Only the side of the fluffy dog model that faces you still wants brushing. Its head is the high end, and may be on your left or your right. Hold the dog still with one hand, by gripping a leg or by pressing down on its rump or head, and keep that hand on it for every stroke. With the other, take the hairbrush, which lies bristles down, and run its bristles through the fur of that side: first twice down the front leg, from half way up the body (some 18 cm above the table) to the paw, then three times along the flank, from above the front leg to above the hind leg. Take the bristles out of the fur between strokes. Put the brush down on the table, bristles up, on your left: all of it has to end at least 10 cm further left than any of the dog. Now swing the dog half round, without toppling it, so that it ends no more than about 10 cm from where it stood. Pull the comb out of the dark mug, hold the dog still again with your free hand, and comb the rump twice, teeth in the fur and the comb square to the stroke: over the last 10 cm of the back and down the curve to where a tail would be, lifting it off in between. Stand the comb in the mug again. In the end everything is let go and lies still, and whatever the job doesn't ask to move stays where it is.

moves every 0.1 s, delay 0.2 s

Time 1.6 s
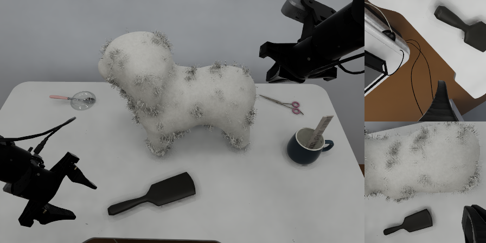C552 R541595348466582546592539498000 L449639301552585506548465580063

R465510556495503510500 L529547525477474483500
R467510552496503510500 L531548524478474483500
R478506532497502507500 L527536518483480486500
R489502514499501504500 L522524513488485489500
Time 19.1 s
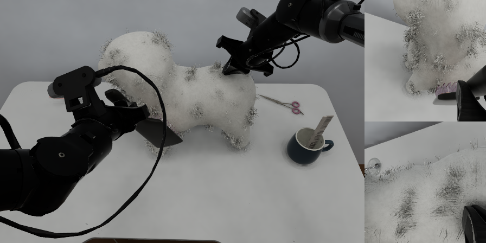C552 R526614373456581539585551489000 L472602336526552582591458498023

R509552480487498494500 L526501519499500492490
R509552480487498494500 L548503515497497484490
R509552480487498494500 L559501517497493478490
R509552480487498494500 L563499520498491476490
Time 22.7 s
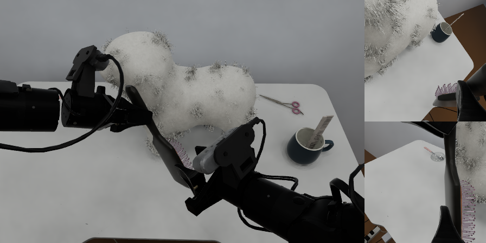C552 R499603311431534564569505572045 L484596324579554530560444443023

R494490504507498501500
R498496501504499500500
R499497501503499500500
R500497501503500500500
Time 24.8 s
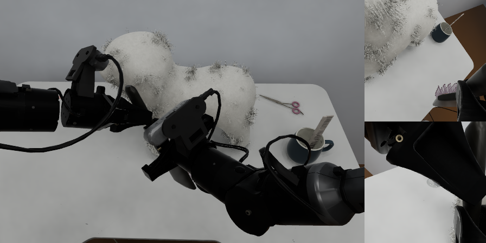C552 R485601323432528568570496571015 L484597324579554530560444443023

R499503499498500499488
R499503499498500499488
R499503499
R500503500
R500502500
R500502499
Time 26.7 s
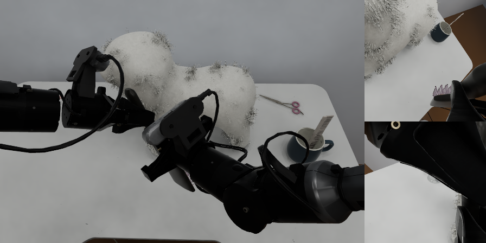C552 R485602323433531567570497571013 L484597323579554530560443444032

R500498501 L501499498
R500498501 L501499498
R500498501 L501499499
R500498501 L501499499501501500527
L501499499501501500527
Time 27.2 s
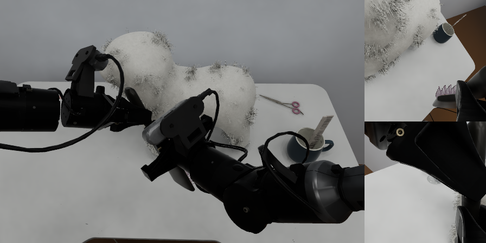C552 R485602323433530568570497571013 L483597324578554532561444444024

R500498501 L499500501501500501514
R500497501 L497501502
R500496501 L497501502
R500497501 L497501502
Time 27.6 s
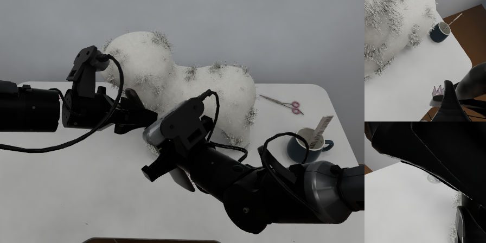C552 R485602323433531568570497571013 L484596323579553530559444443050

R499498501 L497502502
R500498501504497498490 L497501502499500502500
R501498502508493494490 L496500502498501502500
R502498503515487486490 L494498501495503503500
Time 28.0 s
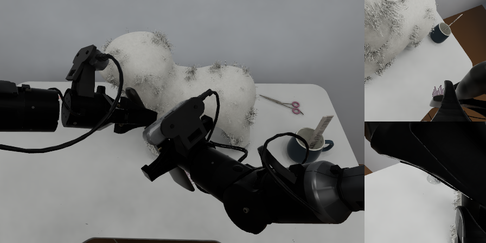C552 R485602323433530568570497571013 L484596323579553530560444442050

R503498504521482480490 L494497498493506504500
R502497503524479476490 L493500495491507505500
R502497502525478475490 L493503493490508506500
R502497502525477474490 L494507492489508506500
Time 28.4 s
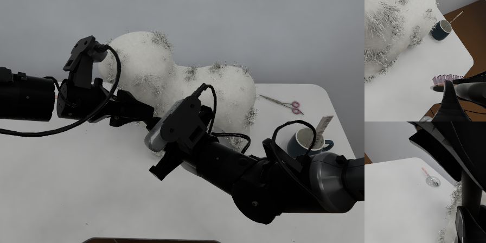C552 R486601325427530561555472579013 L482593324578557525559445441050

R501496503525477475490 L495509492489508506500
R500493504526478475490 L497510492489508506500
R499491505526478475490 L499511492490508506500
R500491505526478475490 L501512494490508506500
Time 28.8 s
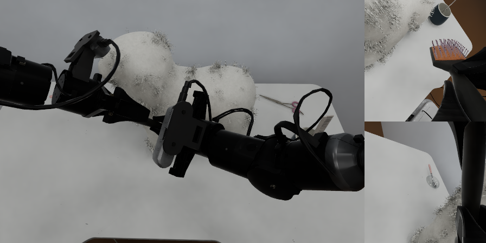C552 R486600326422537550521441578013 L481594322575564513558445440050

R500492505526479475490 L502512496491508506500
R501493505521484480490 L504510496492506505500
R502494505516488485490 L503508496493505504500
R503494506509495492490 L502506496495503502500
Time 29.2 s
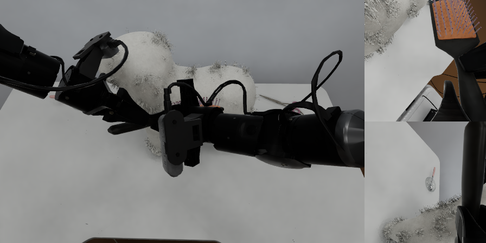C552 R485598327421546540484421559013 L481597322571570503557444440050

R503494506505499496490 L501505496496502501500
R502494506 L501505496497501500500
R502494506 L501505496497501500500
R502494506 L501505497497501500500
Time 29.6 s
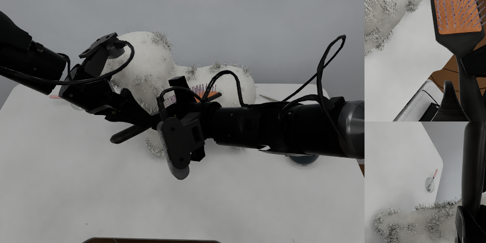C552 R485598327422549538475419553013 L481597321570571501557444440050

R502493506 L501504497497501500500
R502494505 L500502498
R501497503
R501499502
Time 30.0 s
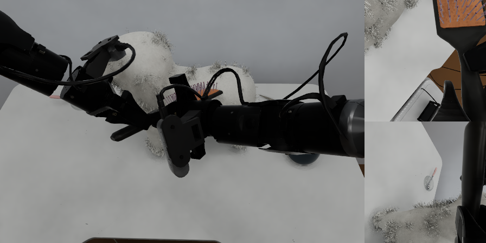C552 R485597328422549539475419553013 L481598320570571498557443440050

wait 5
L500501500
L500502499500498500500
L499503499499496500460
L499504498499495500460
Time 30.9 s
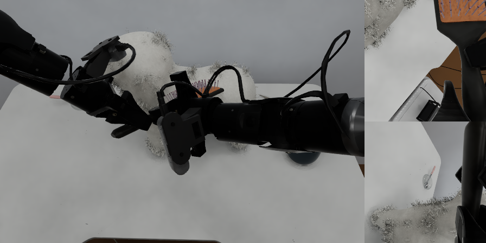C552 R485596328423549540475418552013 L481598320570571498556442441050

L500504498499496500466
L500502498500497500479
L500502498500498500479
L500502498500498500479
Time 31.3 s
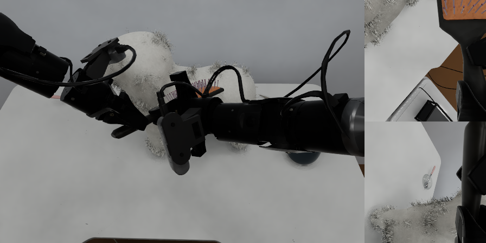C552 R485596328423549540475418552013 L481599320570571498558442443023

L500502498
L500502498
L500502499
hold
hold
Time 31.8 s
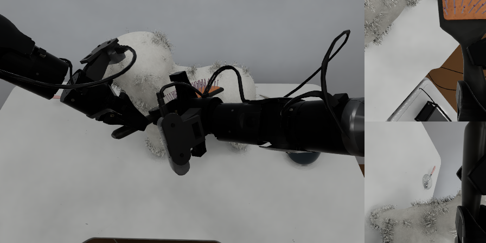C552 R485596328423549540475418551013 L481599320570571500558442443023

hold
hold
R500500500499500501515
R500500500499500501515
R500500500499500501511
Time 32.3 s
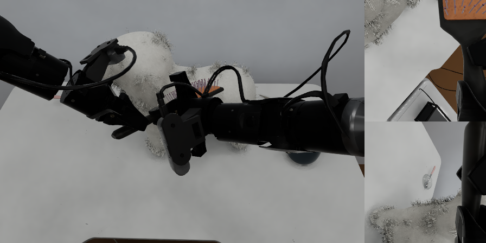C552 R485596328423549540475418552015 L481599320570571500559442444023

L501497502
L501497502
L501497502
R499500499500499499526 L501497502
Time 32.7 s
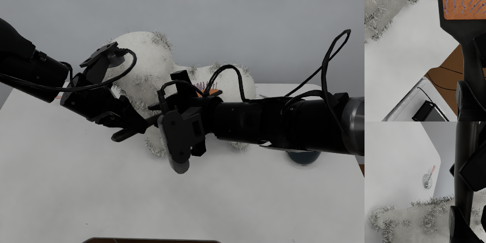C552 R486596329423549540476419553026 L481600319570571499560441445023

R499501499500499500526 L500497502
R500501499500500499514 L500497502
L500498502
R501502500 L500498501
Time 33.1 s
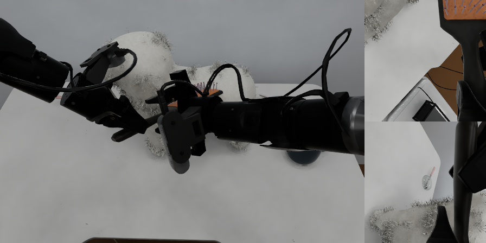C552 R485595328422549540476418552051 L481600319570571499559441445023

R501502500
R501502500
R513495494
R525488488
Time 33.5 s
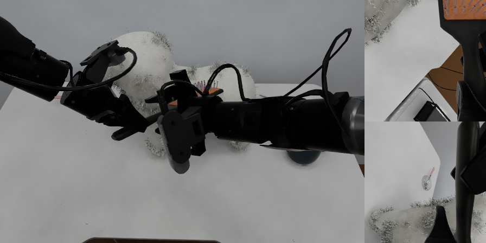C552 R485596329422549540476418552052 L481599319570571500559442444023

R534484482 L495502496500500502490
R538485481 L490505492501499504490
R528492486 L473516477501498511490
R515498491 L458527463500496517490
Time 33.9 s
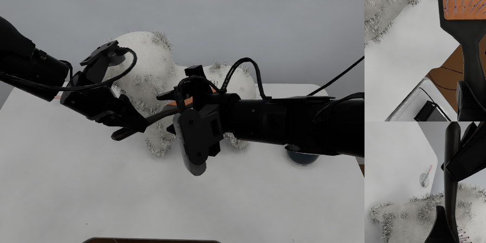C552 R494589324422548541477417551052 L480599319569572500560443443023

R505502494 L446540462499493522490
R502504495 L441546467499491523490
R501504496 L438550483501487524490
R501504497 L437551496503484524490
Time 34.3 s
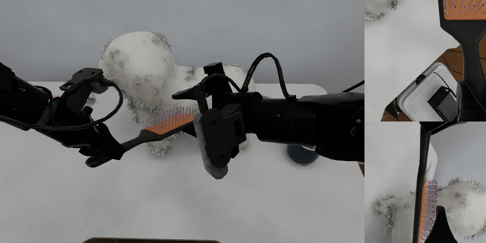C552 R498587323423548542476418551052 L468608309555583502569455444022

R501504501497501500500 L438551513506481522490
R501504505497503501500 L439550524508480521490
R501507528492514504490 L442550532510480518490
R502511551487525507490 L444550536511481516490
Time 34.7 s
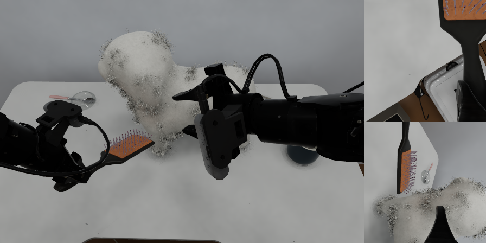C552 R498587323423548541476418552052 L448624308531594512586478454022

R505513569483533508486 L446549538512482513490
R508513575482536509490 L446547539513483511490
R510514575481536510485 L447546539515485507490
R511515573480536510489 L447544538516486504490
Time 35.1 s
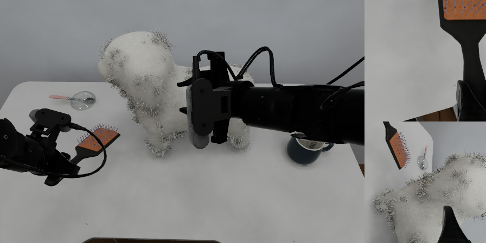C552 R500591341433549555503427568035 L428643322508595529596500472022

R514516572479534511486 L450544538518489499490
R516516572478534513490 L451544537519491496490
R518518572476531516488 L450541539522491494490
R519520570475528517492 L449539539524491492490
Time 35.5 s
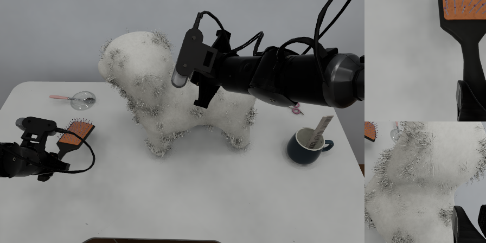C552 R504596362449554567536443573018 L412658333501591541599506485022

R521524567474523520491 L459537532521493493490
R523527565473521522495 L469536525518495493490
R525533560473516524500 L485531515511497495490
R526538555474514527500 L496526509507499497490
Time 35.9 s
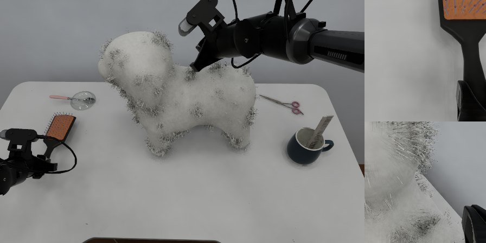C552 R512603385460562567570474566000 L396674344502581559600501496023

R526548545475511529500 L501514504504500498514
R525554538475509530500 L501505504504500499513
R517544523482505523500 L501499503503500499521
R509530510487502516500 L501499501502500499512
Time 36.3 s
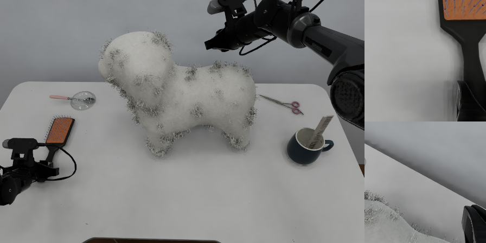C552 R522617404452566558584515552000 L394682347503577564600498498029

R501512503494500509500 L502500499501500499506
R494501499498498505500 L502501498
R494497498500498502500 L502501498
R494498498 L501501498
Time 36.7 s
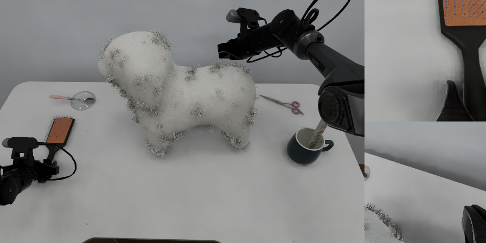C552 R528628408444564553582537543000 L394682348503576565600498497045

R494498498 L501501498
R494498498 L501501498
R495499498 L501500498
R497500498 L501500498
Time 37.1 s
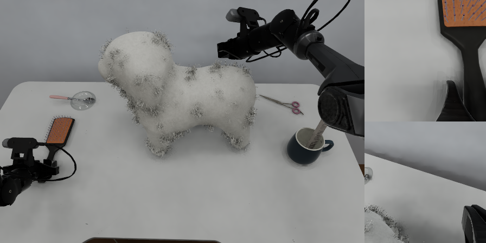C552 R527628408443563553582538543000 L394682348504575566600498497045

R498501499
R498501499
hold
hold
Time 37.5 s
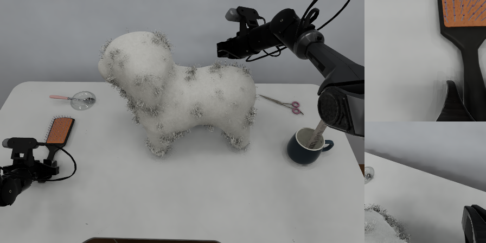C552 R527627408442563552581538544000 L394682348504575566600498497045

hold
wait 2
L500495499
L500491497
L500477493
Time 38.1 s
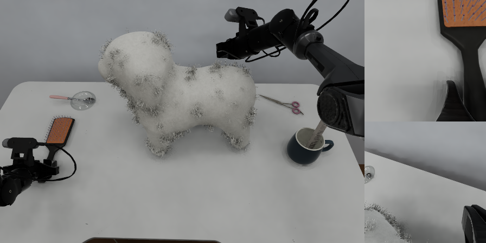C552 R526628408442563552581538544000 L394682348504575566600498497045

L500464491
L518459493495501497494
L535461495490503494494
L553465496485505493489
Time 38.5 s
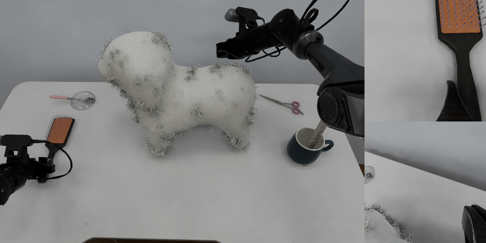C552 R526627408442563552581538544000 L394674346504575566600498497044

L563468495483506493492
L566470492483505495488
L565470490484504497491
L565470488486502499488
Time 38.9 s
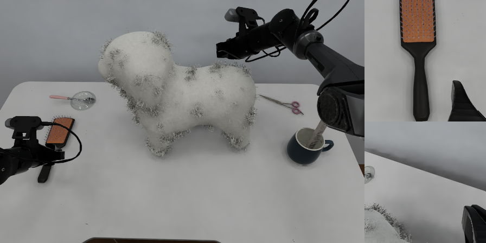C552 R526627408442563552581538544000 L411661345512583555599490493031

L563470488488501502492
L562469490492500504489
L557471491494499505493
L540478494498497504500
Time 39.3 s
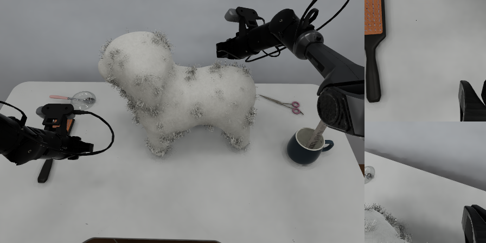C552 R526627408442563552581538544000 L436650339515590540599489488013

L542479495501496506500
L550476496503496508500
L561473499507496510490
L564473501509494510490
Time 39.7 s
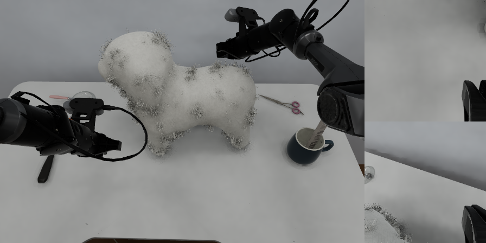C552 R526627408442563552581538544000 L450645336511592538599492489010

L564479507513493510500
L564485511514492511500
L563490516517491510500
L563491520520490510500
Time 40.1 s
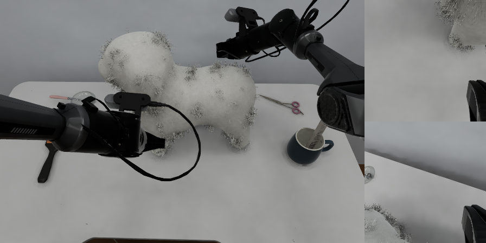C552 R526627408442563552581538544000 L476638336500587549600504493000

L547492517517492508500
L532492512514493506500
L513493507508495504500
L503493505505496503500
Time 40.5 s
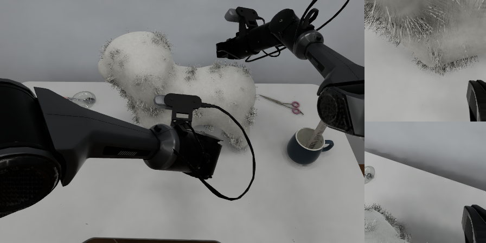C552 R526627408442563552581538544000 L494638341491578561599512500000

L499493503503498502500
L499494502503498502500
L499494502503498501500
L499494502503498501500
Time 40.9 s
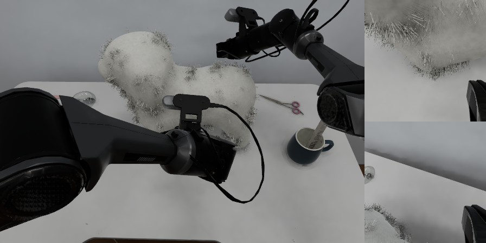C552 R526627408442563552581538544000 L496638342488576564599513503000

L500495501
L501497500
hold
hold
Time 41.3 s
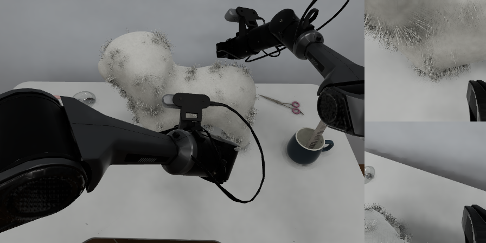C552 R526627408442563552581538544000 L496636342487574566599514505000

hold
hold
R501501496499500499500 L500500503
R500502493497500497500 L499501507
R501505483494500494500 L498503514
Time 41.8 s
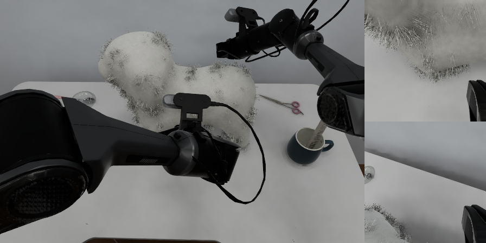C552 R526628408442563552581538544000 L496636342486574566599514505000

R501506474492500492500 L496505520
R505507464487501492500 L492505520
R509509459484502493500 L488505518499500500500
R513514453480502495500 L484504514498500499500
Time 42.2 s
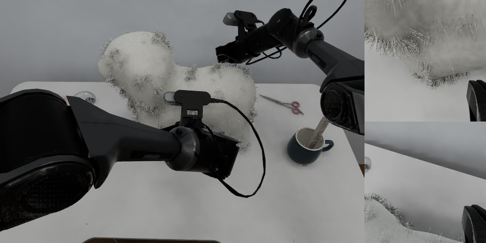C552 R527628402447571547584536541000 L495637347486573566599514506000

R516519448477502497500 L483504509497501497500
R514525441475501500500 L480504510494504492500
R512529436474500502500 L478503513491507488500
R508531434477499503500 L478502514489506485500
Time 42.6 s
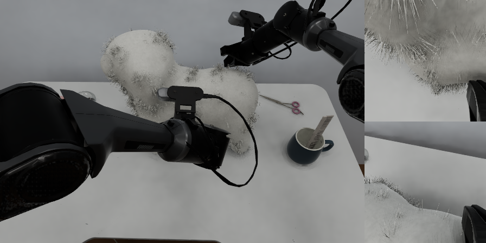C552 R532626392451577541587539530000 L491638349488576564599511506000

R504533432479497503500 L480501513488505483500
R499533431483494501500 L482500511487499482500
R495532433486492500500 L486500510487496482500
R492531434487491499500 L489498511489493481500
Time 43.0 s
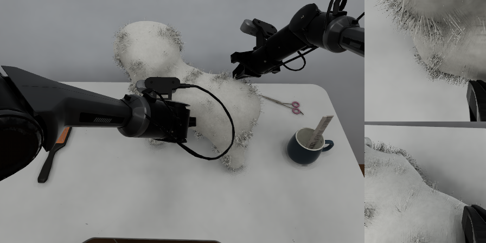C552 R535625380449579535586545523000 L485639352500584555600498503000

R490530436488491499500 L493496513491491480500
R486530437488490498500 L497492516495490478500
R483530437488489497500 L499490519497490477500
R479529436487488494500 L501489523499495479500
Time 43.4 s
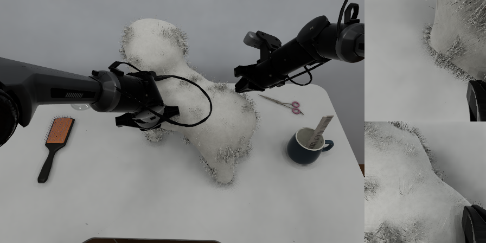C552 R535626369448579533585546524000 L478641353508591541597484516000

R477528436486487491500 L501487526500499480500
R474527434487488489500 L502486529501504481500
R472527433487489488500 L503486531502507481500
R471525437491492490500 L506486532504509480500
